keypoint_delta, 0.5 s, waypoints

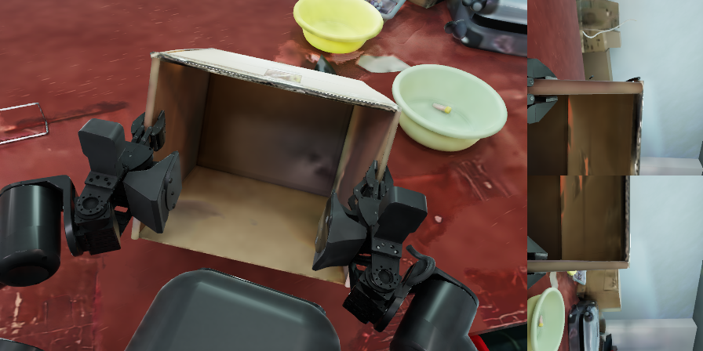R 232 514 460, 21 -4 98, 98 6 -20, 6. L -139 504 538, 19 -3 98, 98 1 -19, 12. Camera 910, 7 76 65, 100 -9 0

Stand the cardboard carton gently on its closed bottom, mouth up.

R520392550502581489490581491 L523387554483579493507578489
